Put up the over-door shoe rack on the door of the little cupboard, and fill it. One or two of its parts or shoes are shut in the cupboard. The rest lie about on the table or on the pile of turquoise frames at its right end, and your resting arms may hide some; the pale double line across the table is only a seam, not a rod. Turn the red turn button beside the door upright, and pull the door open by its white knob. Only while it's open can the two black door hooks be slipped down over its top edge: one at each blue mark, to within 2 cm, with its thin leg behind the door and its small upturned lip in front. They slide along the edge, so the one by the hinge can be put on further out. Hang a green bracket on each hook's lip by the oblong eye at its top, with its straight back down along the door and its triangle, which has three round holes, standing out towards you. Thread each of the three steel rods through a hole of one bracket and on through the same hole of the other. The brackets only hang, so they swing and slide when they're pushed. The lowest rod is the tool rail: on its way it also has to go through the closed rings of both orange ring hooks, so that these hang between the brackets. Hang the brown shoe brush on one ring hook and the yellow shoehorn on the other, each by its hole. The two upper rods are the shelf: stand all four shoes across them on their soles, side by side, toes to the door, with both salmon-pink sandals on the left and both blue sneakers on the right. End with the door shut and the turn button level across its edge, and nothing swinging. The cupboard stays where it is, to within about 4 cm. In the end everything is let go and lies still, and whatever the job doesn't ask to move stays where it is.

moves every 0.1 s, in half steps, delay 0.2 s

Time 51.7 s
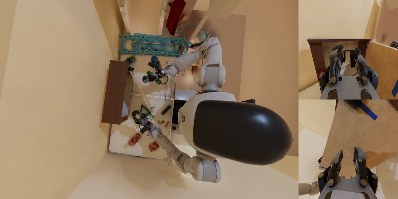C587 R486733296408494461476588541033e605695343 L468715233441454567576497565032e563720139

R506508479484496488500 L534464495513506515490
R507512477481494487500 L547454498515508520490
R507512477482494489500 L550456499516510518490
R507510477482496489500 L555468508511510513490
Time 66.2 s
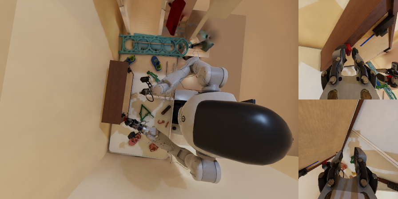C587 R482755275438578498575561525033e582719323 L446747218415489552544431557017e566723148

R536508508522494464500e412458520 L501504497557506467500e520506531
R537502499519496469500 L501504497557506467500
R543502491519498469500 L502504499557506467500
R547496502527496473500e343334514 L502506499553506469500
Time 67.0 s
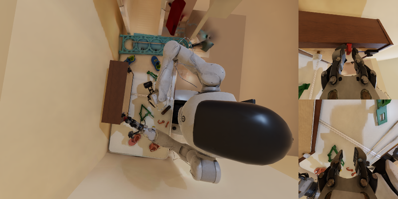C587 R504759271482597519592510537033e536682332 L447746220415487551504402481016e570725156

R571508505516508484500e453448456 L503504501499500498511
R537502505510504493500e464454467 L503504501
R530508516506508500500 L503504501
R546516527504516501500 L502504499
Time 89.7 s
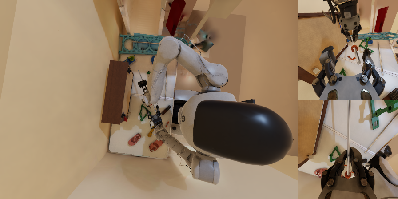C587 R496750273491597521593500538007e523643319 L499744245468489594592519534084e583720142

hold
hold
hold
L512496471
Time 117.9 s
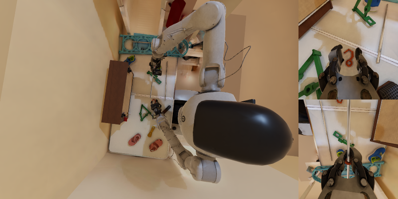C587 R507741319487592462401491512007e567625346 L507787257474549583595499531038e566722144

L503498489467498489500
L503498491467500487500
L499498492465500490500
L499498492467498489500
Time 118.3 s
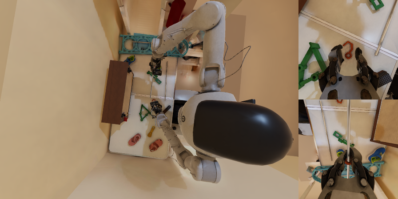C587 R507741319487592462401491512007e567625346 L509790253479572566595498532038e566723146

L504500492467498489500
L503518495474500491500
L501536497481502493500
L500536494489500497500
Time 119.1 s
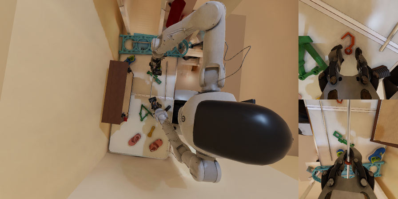C587 R507741319487592462401491512007e567625346 L511796249487591540594499533032e561724156

L500500500500500500486
L500500500500500500486
L500500500500500500486
L498474492
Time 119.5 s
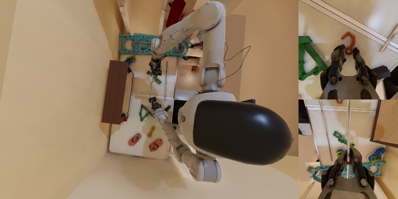C587 R507741319487592462401491512007e567625346 L511796249487591541594499533023e560724156

L497448484
L493436477
L494440468
L495464478
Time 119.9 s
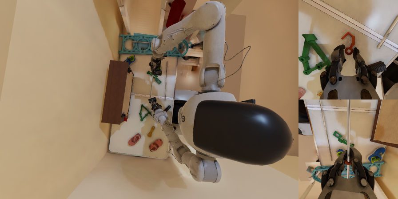C587 R507741319487592462401491512007e567625346 L510790247488591540594498533023e561724154

L498488492
hold
hold
hold
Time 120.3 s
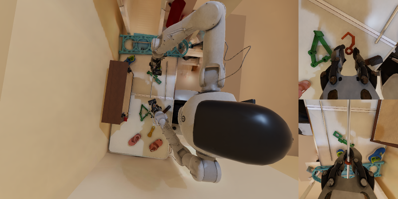C587 R507741319487592462401491512007e567625346 L510784243487590541594499533023e561724150

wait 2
L497490497510492491490
L494482494519484481490
L486478490522480478490
L486478490522480478490
L486478490521480481490
L488480489521480479490
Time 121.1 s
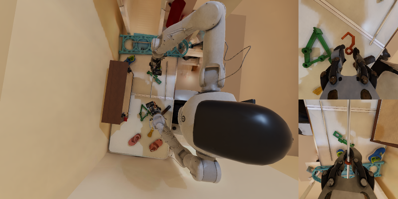C587 R507741319487592462401491512007e567625346 L510780243495585552589481541023e564723148

L488480489522480478490
L486480488522480478490
L488480487522480478490
L488482487521478479490
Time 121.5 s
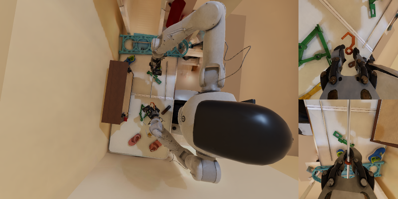C587 R507741319487592462401491512007e567625346 L508776242500576565578460548023e567723146

L489484487520480477490
L490482488522480476490
R496504487 L489482491522480478490
R492510475 L489482491522480478490
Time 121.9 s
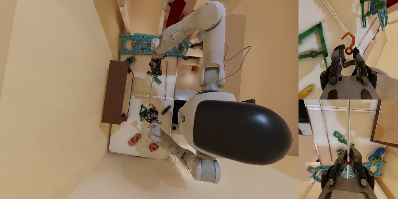C587 R507741319487592462401491512007e567625346 L507771240501564577563440549023e571723146

R491514465 L489482491522480476490
R493516464 L488482489522478476490
R493516464 L490482488520478477490
R493516464 L491484490522480476490
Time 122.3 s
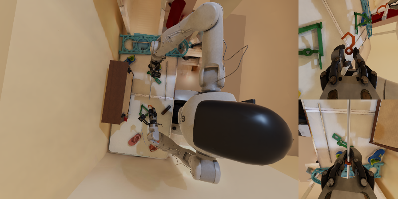C587 R505743314486592463401490513007e565626346 L505766239499550587545423545023e575723146

R493514464 L489482491522480476490
R495514464 L491484490522480476490
R493516464 L491482490522480478490
R493516464 L491484490522480476490
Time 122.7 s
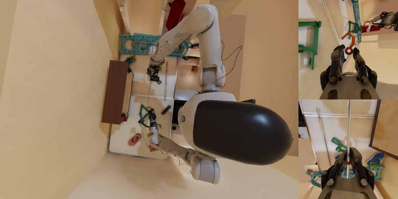C587 R503746308486592463401490513007e560628345 L504761238494536593525410536023e580723148

R495516464 L491482490522480476490
R496514468 L491486492519482479490
R499510477 L494492494512488486490
R501504489e499508503 L494492494512488486490
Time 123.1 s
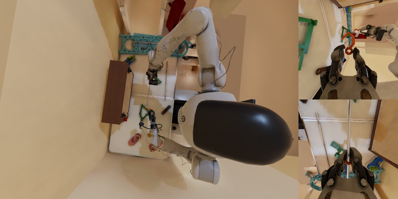C587 R501748301486592463401490513007e555630344 L502756237485522596506403523023e584722151

R503502495e504506505 L494488494516486484490
R501502497 L494490495514486485490
R503502497 L494492495512488486490
L494490495512490486490
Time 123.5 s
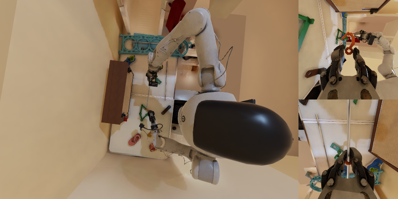C587 R501749299487592463401491513007e554631344 L501753236478513597494401512023e588722153

L494490494512488486490
L494492495511490488490
L497496499505496494490
hold
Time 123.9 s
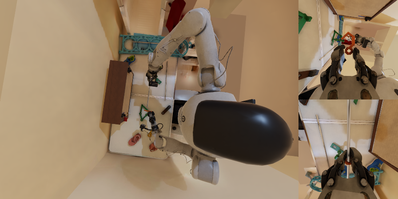C587 R501749299487592462401491512007e554631344 L500750235472507596484401503023e591721155

hold
hold
L495502504
L490504507
L490504509
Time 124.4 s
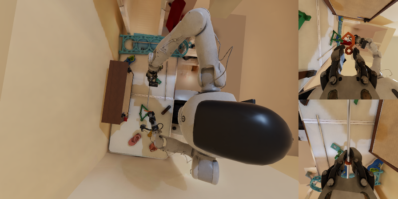C587 R501749299487592462401491512007e554631344 L499750235471507595483402502023e591721156

L491504511
L488504510
L490504509
L490504509
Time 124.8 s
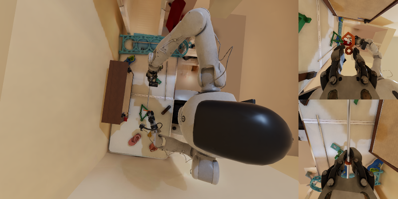C587 R501749299487592462401491512007e554631344 L498751236471507595483402502023e590722157

L489504512
L488504510
L490504509
L491504511
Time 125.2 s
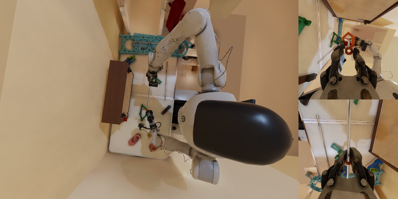C587 R501749299487592462401491512007e554631344 L495751238471507595483402502023e587723158

L491504511
L493502513
L495502516
L498500515
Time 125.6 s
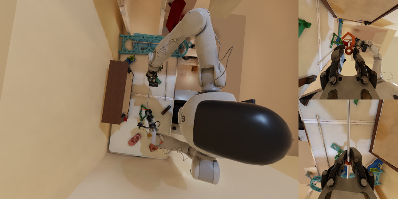C587 R501749299487592462401491512007e554631344 L494752239471507595483402502023e586723159

L500500515
L501500516
L500500515
L500500515
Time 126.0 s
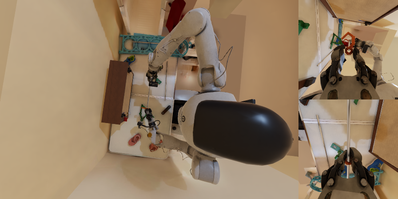C587 R501749299487592462401491512007e554631344 L493752242471507595483402502023e585723160

L501500516
L503500516
L501500510
L501502504
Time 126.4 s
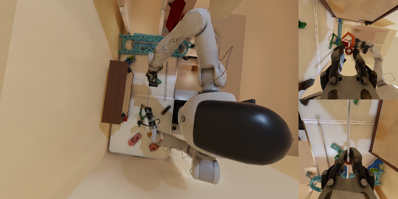C587 R501749299487592462401491512007e554631344 L494752244471507595483401502023e585724161

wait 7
R498500486 L501498508
R497500476 L500498515
R498500473 L503498516
R500500485 L501500508
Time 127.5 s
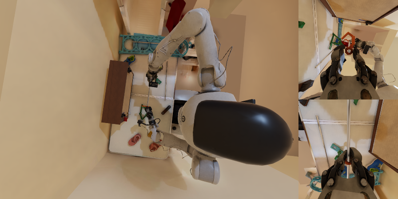C587 R501749298487592463401491513007e553631344 L494752246471507595483402502023e585724162

R498500488 L500502506
R498500486 L501502508
R499500484 L503500510
R499500484 L502500508
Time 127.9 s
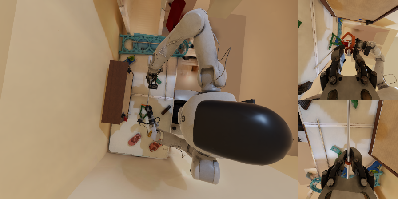C587 R500749294487592462401491512007e551631343 L494752248471507595483402502023e584724163

R499500484 L502500508
R500500487 L500500506
R500500494
hold
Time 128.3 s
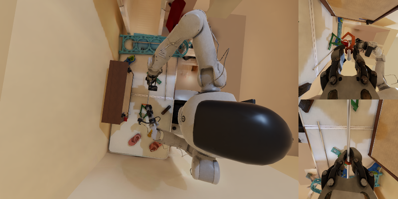C587 R500749291487592462401491512007e550631342 L494752250471507595483401502023e584724163

hold
hold
L500500500500500500520
L500500500500500500520
L500500500500500500515
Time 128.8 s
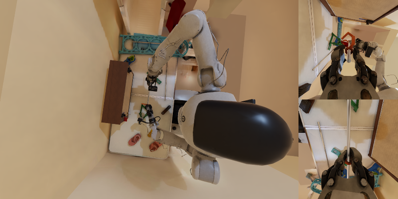C587 R500749291487592462401491512007e549631342 L494752250471507595483402502025e584724163

hold
hold
hold
hold
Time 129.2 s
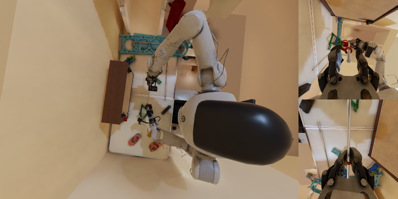C587 R500749291487592462401491512007e549631341 L494752250471507595483402502041e584724163

hold
hold
hold
hold
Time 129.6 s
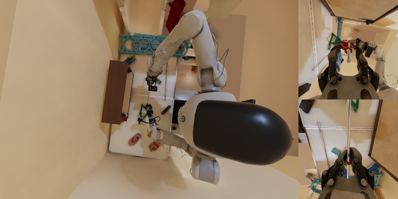C587 R500749291487592462401491512007e549631341 L494752250471507595483402502041e584724163

L506500471
L509498441499502503500
L509502422497502505500
L505500450
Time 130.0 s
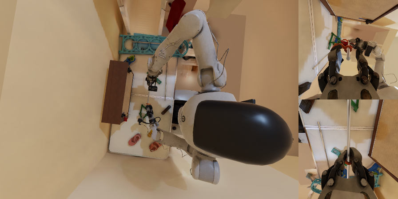C587 R500749291487592462401491512007e549631341 L495752247472506596483401501041e585724162

L500508466491510511500
L499508469484520522500
R507494515 L492514473481522527500
R512490532 L489514485483522526500
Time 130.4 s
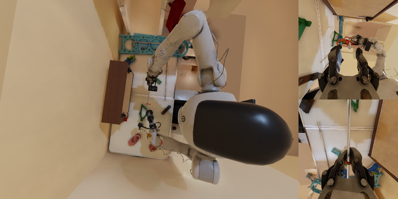C587 R500749291487592462401491512007e550631342 L496753237477509597490401506041e584723155

R515486539 L491514492483522524500
R514484538 L490512495481524527500
R514484538 L491514497481524527500
R514484538e546500519 L489514497483522526500
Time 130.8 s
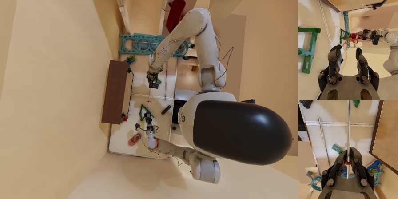C587 R502748297487592463401491512007e554630344 L494756234490518598511402519041e575723149

R509490522e532502515 L489514499483524524500
R500494506 L489514497481524525500
R500498500 L489512497481522527500e450488476
L491514497483522526500e452486473
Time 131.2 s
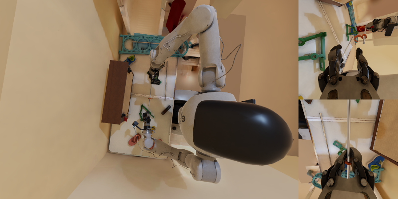C587 R504745303487592463401491512007e561630347 L492760233502530595532410528041e565723146

L491516497481524525500
L489514497481524525500
L489514497481522527500
L488516495481522525500
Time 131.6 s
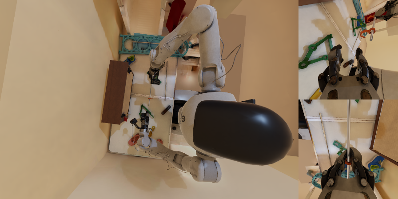C587 R504745303487592463401491512007e561630347 L490763232510544589553422532041e556721143

L488516495481522525500e460484485
L486516496479520526500e460482485
L487520493477520526500
L486516496479520526500
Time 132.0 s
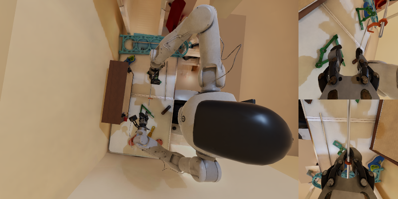C587 R504745303487592462401491512007e561630347 L487767231514558580571438533041e548719142

L484518495477518526500
L481522493474516525500
L482522495476516524500
L482524495478518524500e473488500
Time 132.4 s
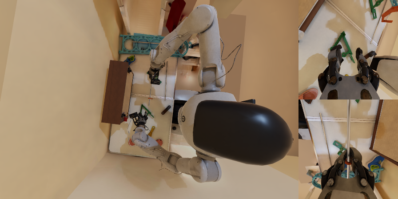C587 R504745303487592462401491512007e561630347 L483772229511574566585459532041e543716142

L484526495480522523500e471486501
L481530487480524523500
L489516493489514512500
L492514494492514509500
